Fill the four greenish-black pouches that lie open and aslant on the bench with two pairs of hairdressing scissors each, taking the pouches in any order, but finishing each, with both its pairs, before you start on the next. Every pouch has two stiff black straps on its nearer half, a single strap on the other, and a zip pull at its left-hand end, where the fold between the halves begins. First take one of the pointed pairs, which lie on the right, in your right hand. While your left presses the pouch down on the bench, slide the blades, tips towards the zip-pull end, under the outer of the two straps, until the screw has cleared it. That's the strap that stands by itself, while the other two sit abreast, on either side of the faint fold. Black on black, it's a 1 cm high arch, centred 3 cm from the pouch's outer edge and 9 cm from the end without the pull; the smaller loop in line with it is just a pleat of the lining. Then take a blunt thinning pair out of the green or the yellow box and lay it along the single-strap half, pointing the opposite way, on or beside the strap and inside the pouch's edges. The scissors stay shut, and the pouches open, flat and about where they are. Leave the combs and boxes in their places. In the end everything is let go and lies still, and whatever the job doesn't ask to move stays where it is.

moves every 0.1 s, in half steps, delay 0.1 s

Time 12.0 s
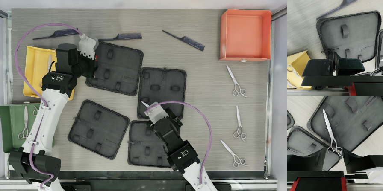C592 R518702222480589542579489561056 L451707276537583543590479462000

R397452564523480526490 L507524475489504501500
R397440564528480532490 L507524475489502501500
R397434564533480536490 L507524475489502501500
R397434564534480537490 L507524475489502501500
R395434563534480537490 L507524475489504501500
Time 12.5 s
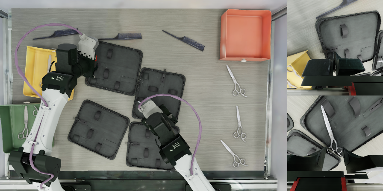C592 R518704222484591537578489561056 L451707276537583543590479462000

R397434564534480537490 L507524475489504501500
R397434564534480537490 L507524475489504501500
R397434564534480537490 L507524475489502501500
R411432555530482533490 L507524475489502501500
R426430546525486530490 L507524475489502501500
R440430537522488524490 L507524475489504501500
R455428528517490521490 L507524475489504501500
R468426521512492517490 L507524475489504501500
R483424512507496513490 L507524475489502501500
R491402511507498513490 L507524475489502501500
R496382512508500516490 L507524475489502501500
R499362514509502517490 L503504477489504501500
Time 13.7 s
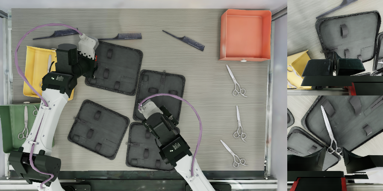C592 R520702218486594530577491563056 L451707276537583543590479462000

R502348524514504521490 L499484479489504501500
R531362522517514521490 L496466479489504501500
R563386514515524520490 L492446484490502500500
R596416504515534517490 L492410484
R615440499516542515490 L494372485
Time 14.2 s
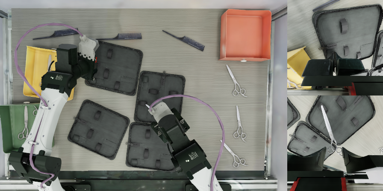C592 R530686219486593533584494554056 L451706271536586536590477464000

R622458494515544514490 L532358479515528497514
R620462500517544514490 L569346470527554495509
R616458507520544513490 L615356448540584491517
R615458509521542512490 L645372431549604483507
R617460510521542512490 L656396414553614475517
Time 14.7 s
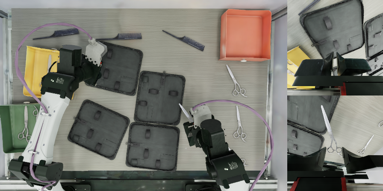C592 R555685213495594534596496528056 L459696264543586528580478445014

R618464508523540510490 L653416414552618469511
R605480509522532507490 L649428426551618461518
R590496512523524506490 L649430429549618457511
R562512521523510503490 L639456429541612454515
R545522533527502501490 L628488427534604453508
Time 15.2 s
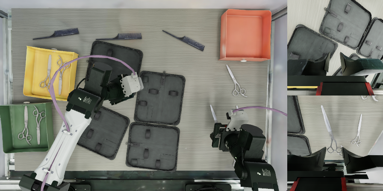C592 R579689207502595531600499497056 L489691246569572502517486402040

R532526543530496501490 L588518449523574464506
R527534549531494499490 L550538475515546474500
R528536552530492498490 L522512497513524480500
R527534557530492498490 L512486507512512481500
R520510559531492496490 L512468514511508483500
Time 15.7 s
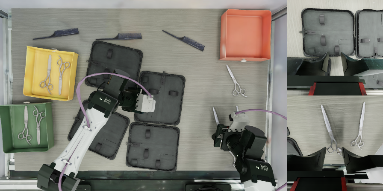C592 R584701204501595531600500495056 L499701239574566484486491401045

R515488562531492496490 L510466513510506485500
R510472561531492496490 L507466511505504487500
R510470556528494497490 L507466508505504487500
R508470552527494498490 L507468508504504488500
R507472549525494497490 L505472507505502491500
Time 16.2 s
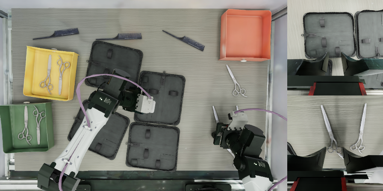C592 R585703206501594534600500496056 L500700239576563482483493402045

R508472545524496498490 L504474508505502494500
R506474538520496498490 L501478508
R506478528515498497490 L500480510
R502482520510498497490 L498482509
R501488511506500499490 L497486508
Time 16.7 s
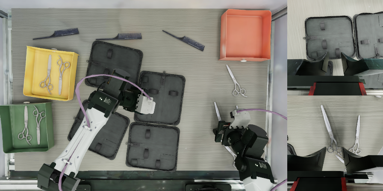C592 R585701211501591543600500499056 L501699239577561482481495402045

R501494506 L495490503
R500496503 L496492499
R500496503 L497494498
R500496503 L500494497
hold
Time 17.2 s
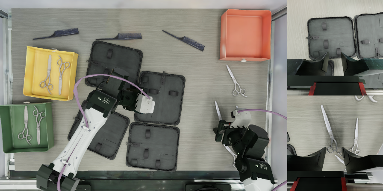C592 R586700212501590544600500499056 L501697240578561483482497402045

L500502497
L498506499
L498506499
L498504499
L500504500
L500504500
L500504500
L500504500
L500504500
R500516497502500501490 L500524490499492502500
R500530497506500502490 L502542478499488502500
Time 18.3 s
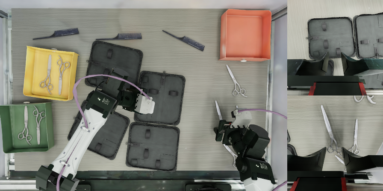C592 R586700212501590544600500499056 L501697240578561483482496402045

R500538500 L503552477499486502500
R499546494 L503546490502486501500
R500536497 L511534506508490499500
R500530500 L512528507508494499500
R501526496 L512518504506496499500
